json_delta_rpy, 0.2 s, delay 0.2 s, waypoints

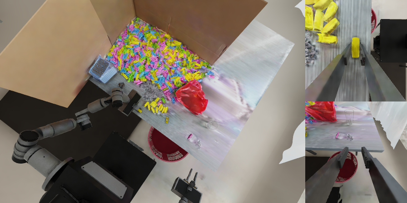R 317 -407 116, 79 -1 -61, 1 -100 3, 31. L 443 113 15, -1 -41 -91, -100 0 1, 18. Camera 391 -46 1232, 13 9 -99, 57 -82 0

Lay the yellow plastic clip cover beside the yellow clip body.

{"right": {"position": {"x": 0.0, "y": -0.5, "z": 0.1}, "grip": 0.32}, "left": {"position": {"x": -0.6, "y": -0.1, "z": 11.3}, "rotation": {"roll": 0.4, "pitch": -0.4, "yaw": -0.5}, "grip": 0.08}}
